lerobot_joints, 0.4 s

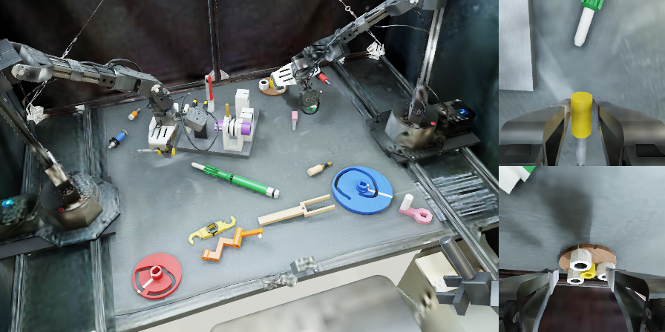R joints -36 7 38 -56 30 -88, 306 -194 51, 58 10 -81, -17 99 0, 56. L joints 22 -7 42 -3 51 45, 95 213 62, -3 -7 -100, -92 38 0, 19. Camera -712 228 864, 64 -19 -74, -29 -96 0
{"right_j1.pos": -35.9, "right_j2.pos": 7.2, "right_j3.pos": 37.9, "right_j4.pos": -55.9, "right_j5.pos": 29.7, "right_j6.pos": -88.4, "right_grip.pos": 92, "left_j1.pos": 21.5, "left_j2.pos": -7.1, "left_j3.pos": 42.3, "left_j4.pos": -3.2, "left_j5.pos": 51.4, "left_j6.pos": 45.1, "left_grip.pos": 31}

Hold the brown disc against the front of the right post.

{"right_j1.pos": -36.0, "right_j2.pos": 7.2, "right_j3.pos": 37.9, "right_j4.pos": -55.9, "right_j5.pos": 29.7, "right_j6.pos": -88.4, "right_grip.pos": 93, "left_j1.pos": 21.5, "left_j2.pos": -7.6, "left_j3.pos": 41.1, "left_j4.pos": -2.9, "left_j5.pos": 51.9, "left_j6.pos": 44.6, "left_grip.pos": 0}
